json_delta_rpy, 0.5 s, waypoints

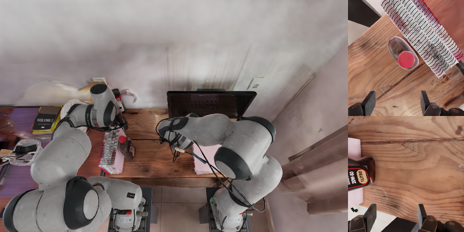R 329 70 220, 0 46 -89, 0 -89 -46, 61. L 371 322 375, 1 0 -100, 64 77 0, 66. Camera -120 7 1327, 51 1 -86, 0 -100 -1

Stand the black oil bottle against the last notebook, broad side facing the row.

{"right": {"position": {"x": 0.2, "y": 0.0, "z": 0.3}, "rotation": {"roll": 0.1, "pitch": -0.5, "yaw": -0.1}}, "left": {"position": {"x": 0.0, "y": -0.1, "z": -4.3}, "rotation": {"roll": 0.4, "pitch": 0.7, "yaw": 0.0}}}
